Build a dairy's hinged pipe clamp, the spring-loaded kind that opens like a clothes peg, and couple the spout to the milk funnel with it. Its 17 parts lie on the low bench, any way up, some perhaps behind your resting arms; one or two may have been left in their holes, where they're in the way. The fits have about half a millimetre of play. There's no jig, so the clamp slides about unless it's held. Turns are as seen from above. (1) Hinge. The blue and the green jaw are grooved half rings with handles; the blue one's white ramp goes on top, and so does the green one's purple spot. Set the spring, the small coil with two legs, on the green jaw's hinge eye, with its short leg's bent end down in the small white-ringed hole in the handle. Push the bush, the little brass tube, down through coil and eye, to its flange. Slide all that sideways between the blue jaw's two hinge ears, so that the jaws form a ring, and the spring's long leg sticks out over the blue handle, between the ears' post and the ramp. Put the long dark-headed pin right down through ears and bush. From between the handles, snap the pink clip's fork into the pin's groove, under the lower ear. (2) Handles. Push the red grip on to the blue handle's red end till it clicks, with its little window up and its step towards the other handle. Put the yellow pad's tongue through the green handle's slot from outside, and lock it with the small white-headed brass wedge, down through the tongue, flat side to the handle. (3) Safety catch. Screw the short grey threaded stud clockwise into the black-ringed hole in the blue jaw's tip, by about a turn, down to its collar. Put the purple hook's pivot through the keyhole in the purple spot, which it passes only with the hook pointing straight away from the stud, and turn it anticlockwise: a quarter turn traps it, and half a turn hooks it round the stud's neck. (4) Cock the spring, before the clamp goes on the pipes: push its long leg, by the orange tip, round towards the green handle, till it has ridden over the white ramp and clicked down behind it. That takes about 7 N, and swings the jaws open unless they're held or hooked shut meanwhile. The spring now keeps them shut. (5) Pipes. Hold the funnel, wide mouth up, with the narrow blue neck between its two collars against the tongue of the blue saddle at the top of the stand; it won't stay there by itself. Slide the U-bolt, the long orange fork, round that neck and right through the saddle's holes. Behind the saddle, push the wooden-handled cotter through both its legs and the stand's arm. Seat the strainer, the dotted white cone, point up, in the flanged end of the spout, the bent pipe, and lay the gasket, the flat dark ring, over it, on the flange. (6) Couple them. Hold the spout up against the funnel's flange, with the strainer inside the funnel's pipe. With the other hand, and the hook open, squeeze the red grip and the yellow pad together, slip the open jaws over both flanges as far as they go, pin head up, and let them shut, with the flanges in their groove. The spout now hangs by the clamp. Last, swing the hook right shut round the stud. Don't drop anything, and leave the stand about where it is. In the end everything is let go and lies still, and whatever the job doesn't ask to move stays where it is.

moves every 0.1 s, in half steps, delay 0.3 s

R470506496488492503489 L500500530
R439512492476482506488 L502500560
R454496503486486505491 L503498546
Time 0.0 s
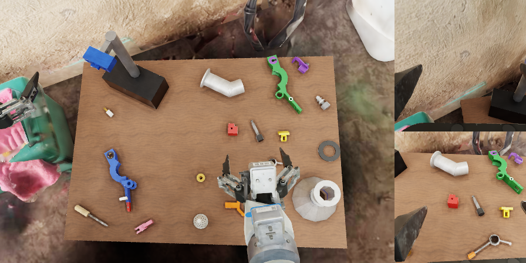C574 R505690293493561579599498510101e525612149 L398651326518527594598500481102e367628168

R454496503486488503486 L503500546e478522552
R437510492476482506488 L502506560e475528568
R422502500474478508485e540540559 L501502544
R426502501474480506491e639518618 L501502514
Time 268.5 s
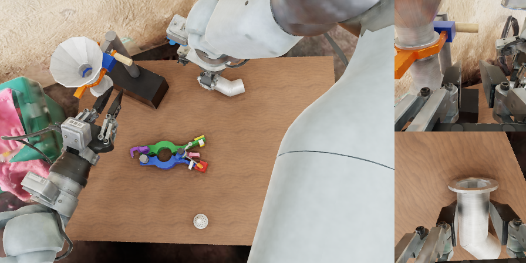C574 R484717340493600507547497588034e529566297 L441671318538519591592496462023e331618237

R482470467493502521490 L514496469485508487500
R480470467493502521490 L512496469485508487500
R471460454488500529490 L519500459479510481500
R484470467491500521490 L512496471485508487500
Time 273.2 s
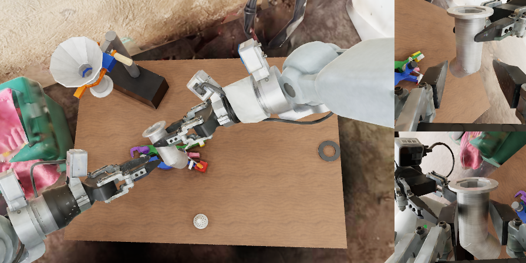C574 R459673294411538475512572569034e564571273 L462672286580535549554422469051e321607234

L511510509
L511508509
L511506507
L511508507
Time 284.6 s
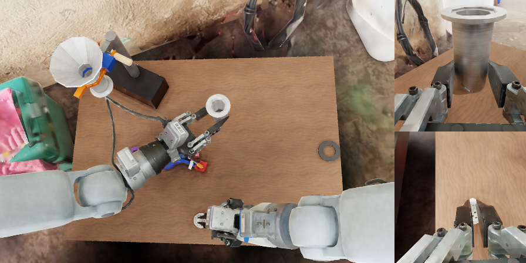C574 R474713259430571506509501600008e574582255 L491698315580517558559499419034e359633253

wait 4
R500466504
R500434506
R497406512502504502494
R497394514
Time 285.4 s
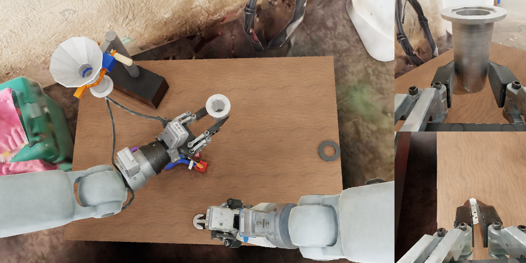C574 R474712259431572506509501600008e576579253 L491698315580517558559499419034e359633253

R497388516500504502494e541442399
R495388520e536452383
R497394536502504502494
R500400554504506502494
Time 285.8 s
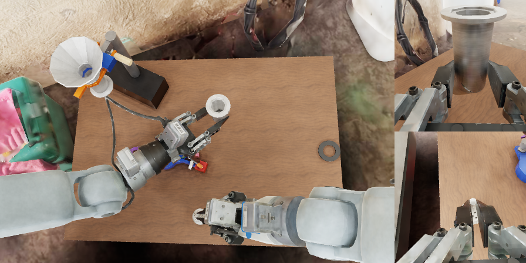C574 R476690262431572507511502599008e583568237 L491698315580517558559499419034e359633253

R507434568504506502494
R509464574
R517486571
R519494573502502498494
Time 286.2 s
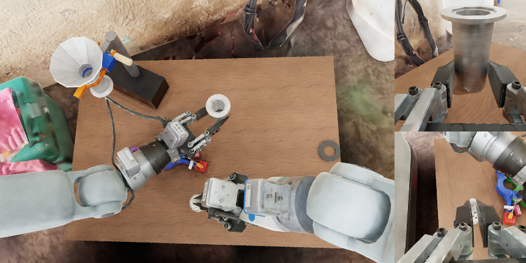C574 R476674270430571509515501599008e586563225 L491698315580517558559499419034e359633253

R519498575500504498494
R517500573
R519502575502502500494e494510530
R519502575e494512529
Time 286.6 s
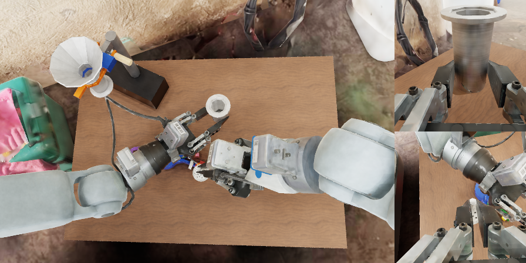C574 R479673284431571510516502599008e586562229 L491698315580517558559499419034e359633253

R519502571500504500494
R517502565
R514502557502502498494
R512500549
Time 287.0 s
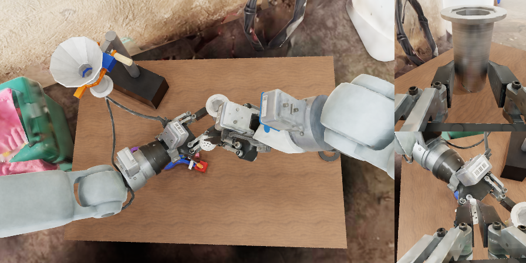C574 R482672299431571512518501598008e584563236 L491698315580517558559499419034e359633253

R509500539500502500494
R508500531
R508500522
R505504516
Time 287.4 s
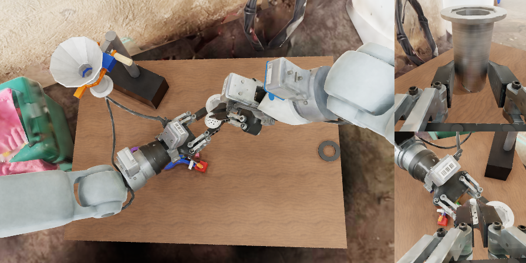C574 R485673309431572513519501598008e583564242 L491698315580517558559499419034e359633253

R503508514
R503508514
R503510510
R503510512500502500494e498512504
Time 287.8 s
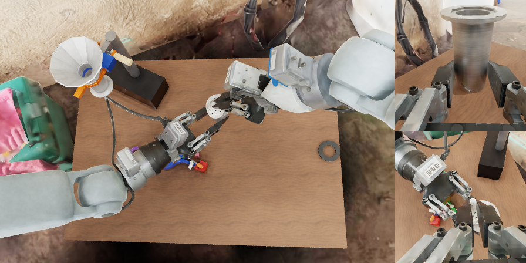C574 R486673313431572513519501598008e582564244 L491698315580517558559499419034e359633253

R501510510e498512502
R500506504
hold
hold
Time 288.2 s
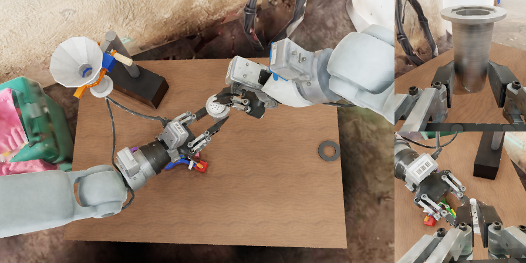C574 R486675315431571514520501598008e581565246 L491698315580517558559499419034e359633253

R502502496
R502502496
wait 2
R500504498
R500506500
R502506502
R502506504
R502506502
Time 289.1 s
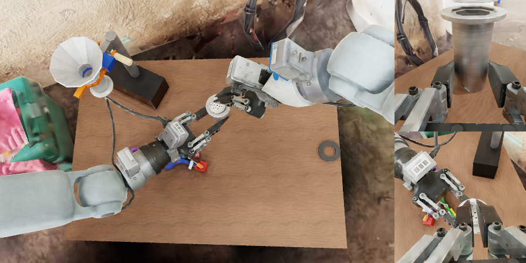C574 R486675315432572513520501598008e581566246 L491698315580517558559499419034e359633253

R500506502
R500506502
R500506500
R500506500
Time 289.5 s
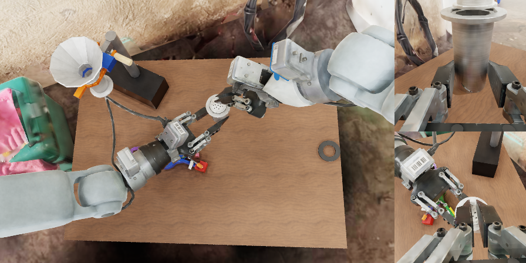C574 R487676315432572513520501598008e581566246 L491698315580517558559499419034e359633253

R500508500
R500506500
hold
hold
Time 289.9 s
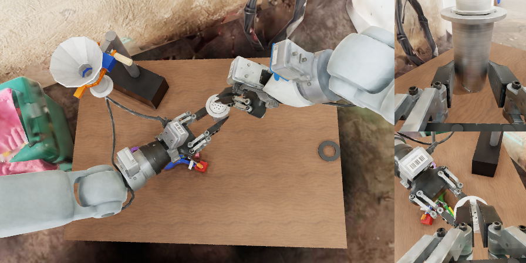C574 R487677315431572514520501598008e581567247 L491698315580517558559499419034e359633253

hold
R500502500500500500514
R500502500500500500509
R500500500500500500506
hold
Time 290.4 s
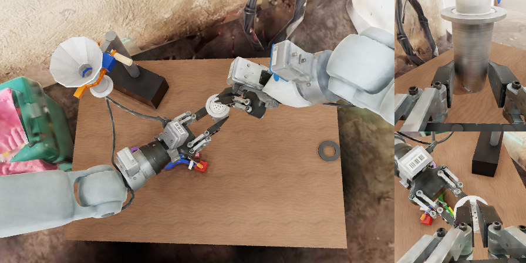C574 R487677315431572514520501598009e581567247 L491698315580517558559499419034e359633253

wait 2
R514478495
R527458492
R545482491500506498523
R553514488500510496523
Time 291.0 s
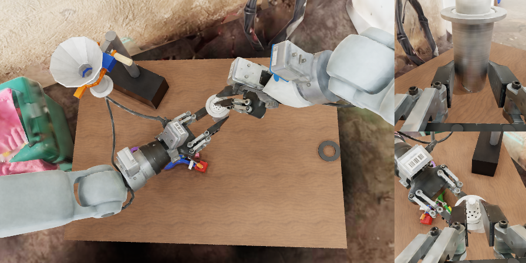C574 R488677315431572513520501598016e581566245 L491698315580517558559499419034e359633253

R561534480498510496517
R539524485498506498505
R541526487498506496500
R551530484500508496500
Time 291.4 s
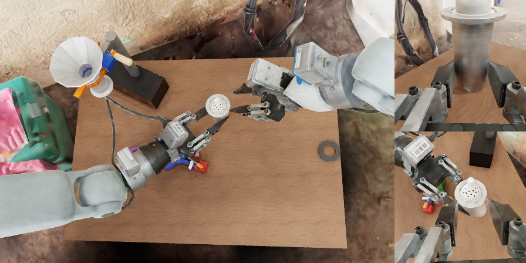C574 R499677312434573516525501597039e584565238 L491698315580517558559499419034e359633253

R567540479498512496500e507508463
R541526485498508496500
R539524489498506496500
R549526488500508498500
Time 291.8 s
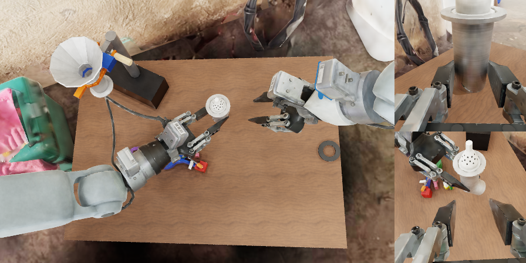C574 R508683309436575519530501595039e585565234 L491698315580517558559499419034e359633253

R567538481500512496500
R545528485498508496500
R541526485498506498528
R551530484500508498528
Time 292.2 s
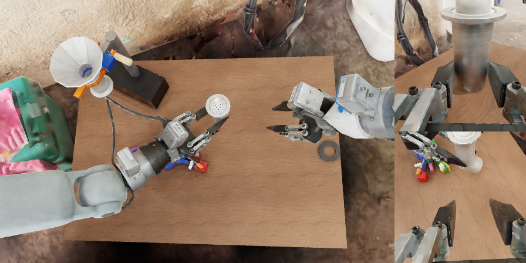C574 R518689306439576522536501593039e585566230 L491698315580517558559499419034e359633253

R567542477498512496519
R543526485498508496505
R543526487498508496500
R553530484500508498500
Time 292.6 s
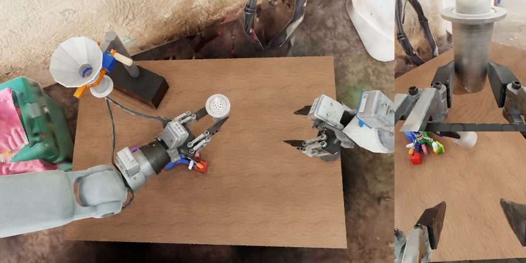C574 R527694303441577525540501592067e586566228 L491698315580517558559499419034e359633253

R567540477498510496500
R545528485498508496500
R541524487498508498500
R543524487500508498500
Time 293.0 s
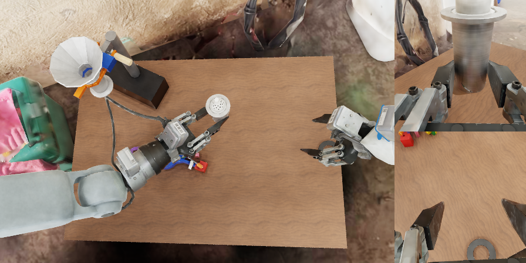C574 R537701300445579528545501589067e586567227 L491698315580517558559499419034e359633253

R549530482500508496500e499512492
R537524485498506498500e499512492
R531518492
R522516496500504500500
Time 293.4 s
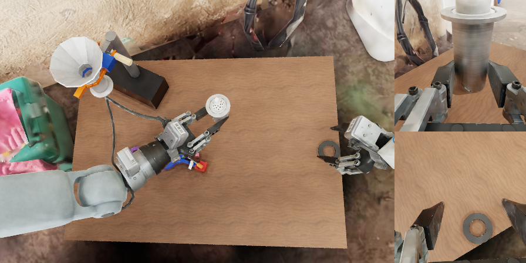C574 R544705298447579530549500587067e586568227 L491698315580517558559499419034e359633253

R514516499
R510516497500504498500
R510514497
R506514496
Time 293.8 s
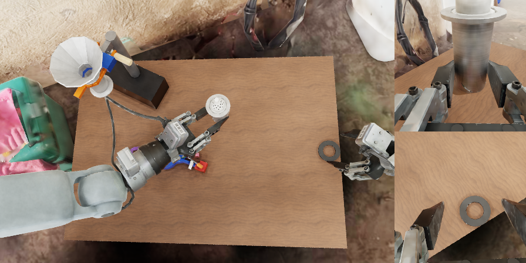C574 R549709297448580531551500586067e586570227 L491698315580517558559499419034e359633253

R508514497
R510514497
R508508499
R502504500
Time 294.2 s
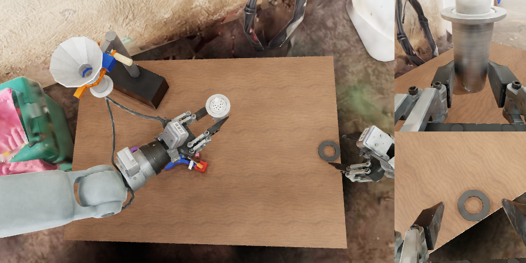C574 R550711296449580531552500585067e585571229 L491698315580517558559499419034e359633253

hold
hold
hold
R498514502
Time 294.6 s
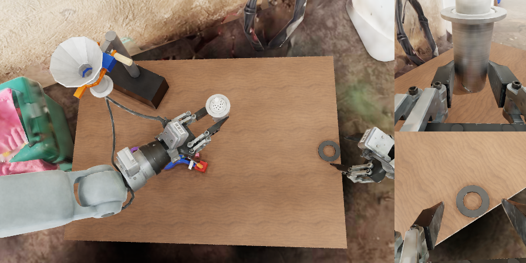C574 R551712296449580531552500585067e585572230 L491698315580517558559499419034e359633253

R496526504
R496528504
R500520502
R500516502
R500514502
R498514502
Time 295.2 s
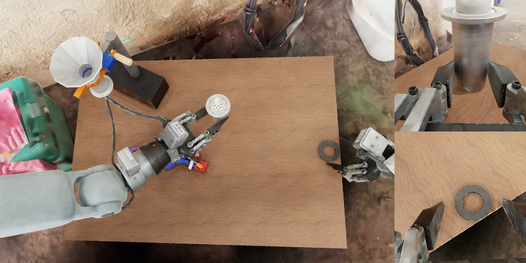C574 R550717297449580531552500585067e584575233 L491698315580517558559499419034e359633253

R498514502
R498514500
R500510500
R500508500
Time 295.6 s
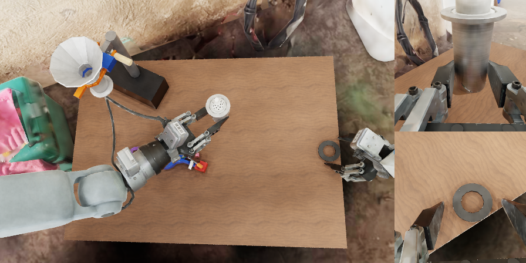C574 R549720297449580531552500585067e583577235 L491698315580517558559499419034e359633253

hold
hold
R502500500500500500494
R502500500500500500494
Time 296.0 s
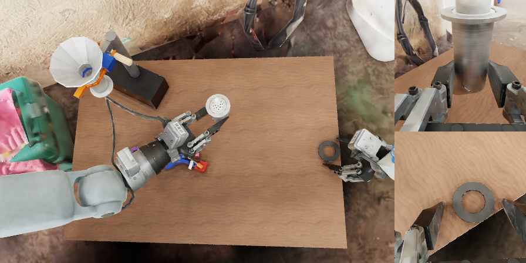C574 R549721297449580531552500585067e583578236 L491698315580517558559499419034e359633253

R500500500500500500488
R500500500500500500488
R500500500500500500488
R500500500500500500488
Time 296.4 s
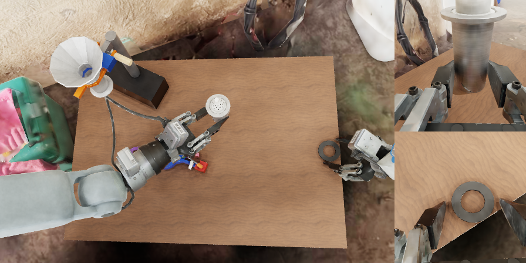C574 R549721298449580531552500585057e583578236 L491698315580517558559499419034e359633253

R502502500500502500488
R502502500500502498488
R502502500500500498494
R502502500498500500494
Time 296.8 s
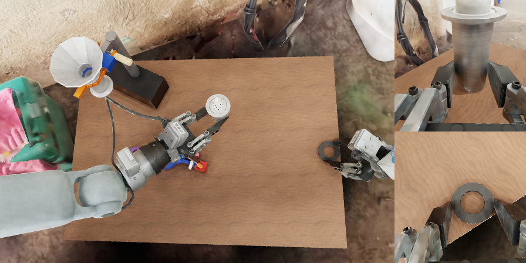C574 R549721298448580532552500585048e583578236 L491698315580517558559499419034e359633253

R502502500498500500494
R502502500500500498504
hold
hold
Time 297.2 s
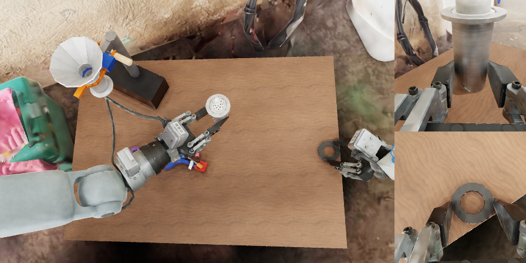C574 R549721298448580532553500585048e583578236 L491698315580517558559499419034e359633253

hold
hold
R500466500500498500500
R498432500500496498500
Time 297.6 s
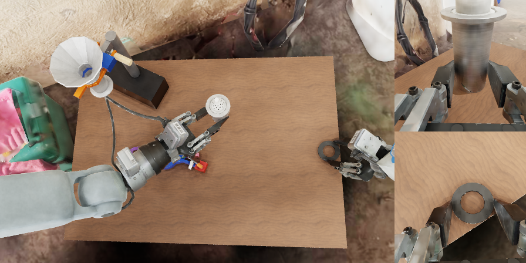C574 R549720297449580531552500585048e584575233 L491698315580517558559499419034e359633253

R489400509502494500500
R475384516502490502500
R473378518502488502500
R475378520504488500500
R475378518504488500500
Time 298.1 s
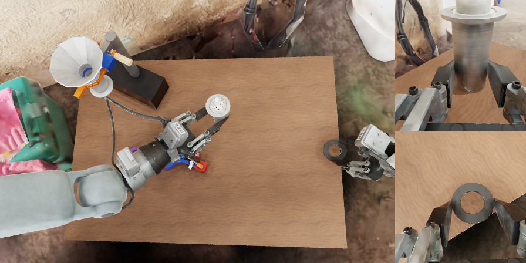C574 R548702296449581527548501588048e586567223 L491698315580517558559499419034e359633253

R473380518504490502500
R452396526504488502500
R428412529504486500500
R416446528504486500500
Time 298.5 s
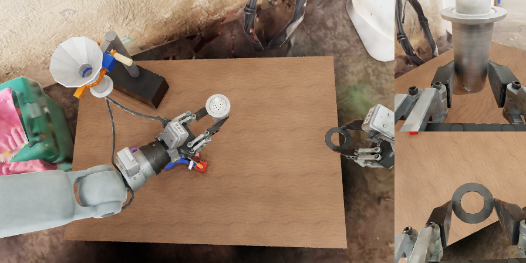C574 R544680298447582523541501591048e587562212 L491698315580517558559499419034e359633253

R422476526504490500500
R425492521502492500500
R453492513502494502500
R451494514500494502500
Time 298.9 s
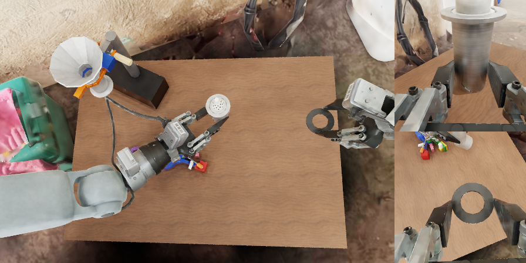C574 R529672303446582520534499594048e587561211 L491698315580517558559499419034e359633253

R441496520500494500500
R423494522502490500500
R453494513502494500500
R451494514500494500500e498520522
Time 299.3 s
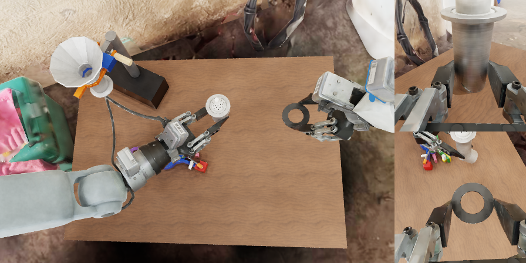C574 R520672305445582518531500595048e587563217 L491698315580517558559499419034e359633253

R441496520500494500500e496526532
R421496520502490502500
R453498511
R457496511500496500500
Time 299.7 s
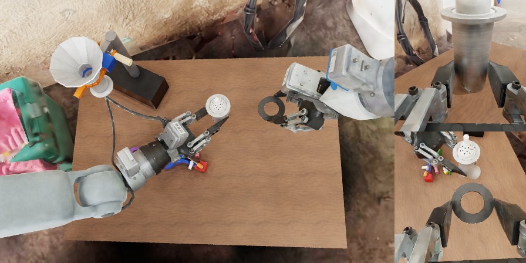C574 R509671309445582516527499596048e586565224 L491698315580517558559499419034e359633253

R455498513500496500500
R447494514502494502500
R461496513502496500500
R467496510500496500500
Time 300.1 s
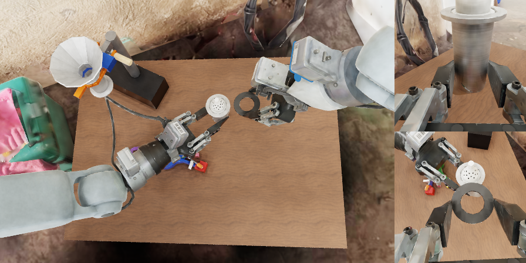C574 R498671311444582514524499597048e585569231 L491698315580517558559499419034e359633253

R476494508
R484498507
R489502509
R486504507500498500500
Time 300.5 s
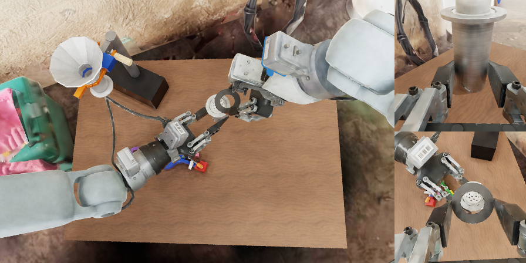C574 R491671313444582513521499598048e584571237 L491698315580517558559499419034e359633253

R488506505
R488508505
R490508505500498500500
R492506503
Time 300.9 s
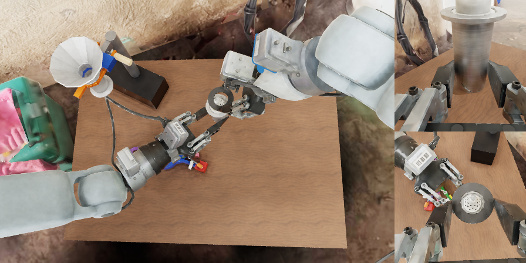C574 R489672314444582513520499598048e583572239 L491698315580517558559499419034e359633253

hold
hold
hold
hold
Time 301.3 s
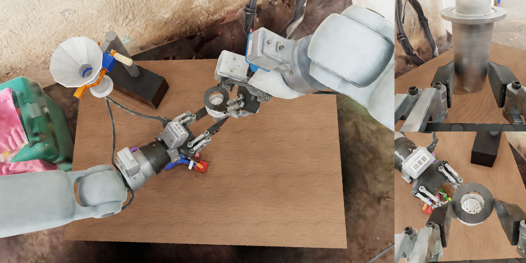C574 R487673315443582512520499598048e582573241 L491698315580517558559499419034e359633253

R502510500
R502520500
R500526500
R500528500
R500526500
R502522500
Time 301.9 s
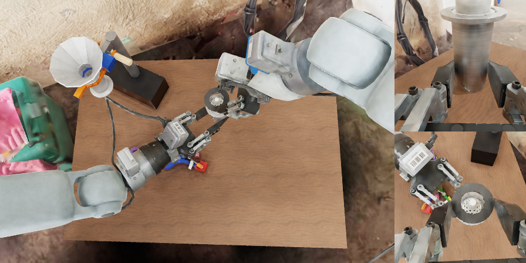C574 R487676315443582512520499598048e582574242 L491698315580517558559499419034e359633253

R502516500
R502512500
R500512500
R500512500
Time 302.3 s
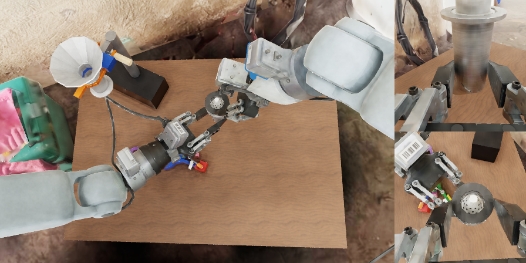C574 R487681315443582512520499598048e581576243 L491698315580517558559499419034e359633253

R500510500
R500510500
R500510500
R502506500
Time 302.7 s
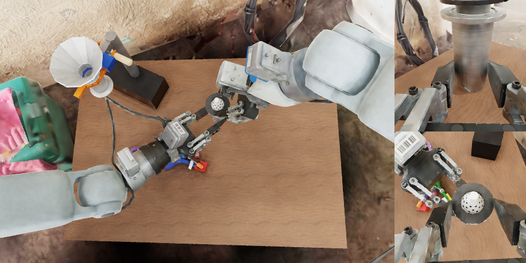C574 R487683315443582512520499598048e581576244 L491698315580517558559499419034e359633253

R500502500
hold
hold
R500500500500500500514
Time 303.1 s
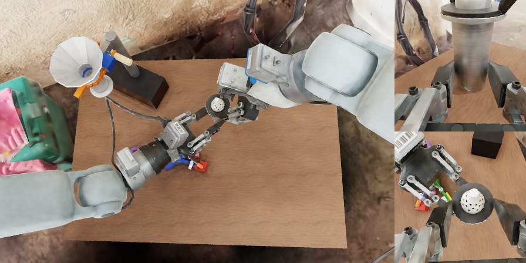C574 R487684315443582512520499598048e580577244 L491698315580517558559499419034e359633253

R500500500500500500509
R500500500500500500506
hold
hold
hold
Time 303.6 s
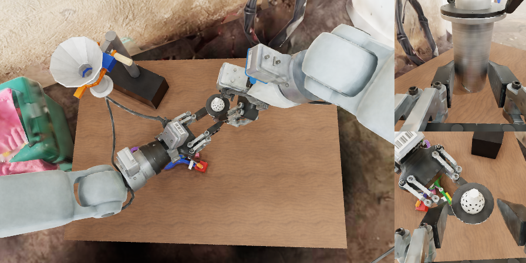C574 R487684315443582512520499598057e581576244 L491698315580517558559499419034e359633253

R504476500
R506450500
R522434500
R534432498
R526456498
R500496496502498504507 L470498498498490502490
